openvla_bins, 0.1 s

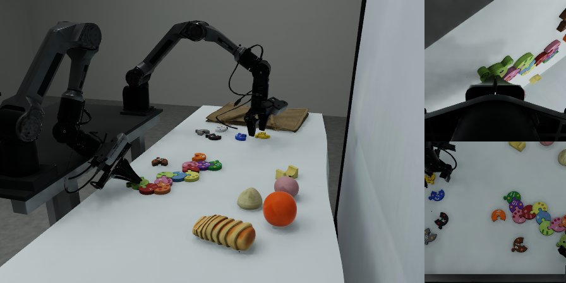R -207 103 994, 79 57 22, 42 -77 48, 0. L 163 -42 1327, -2 92 38, 60 -29 75, 67. Camera 459, 0 -94 -34

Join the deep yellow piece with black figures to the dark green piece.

128 128 128 128 128 128 0 133 125 136 128 103 116 170
